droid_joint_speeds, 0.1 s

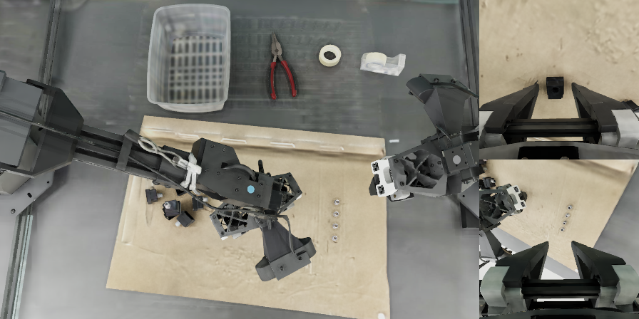R joints 10 -32 50 -1 46 90, -51 -205 161, -8 43 -90, 19 -88 -44, 28. L joints -9 36 -8 0 64 50, -78 -10 19, -1 2 -100, -51 86 2, 45. Camera -168 -18 788, 24 5 -97, 4 -100 -4

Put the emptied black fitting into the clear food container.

[0.00, 0.00, 0.00, 0.00, 0.00, 0.00, 0.56, -0.01, 0.00, 0.01, 0.02, -0.01, -0.01, 0.38]
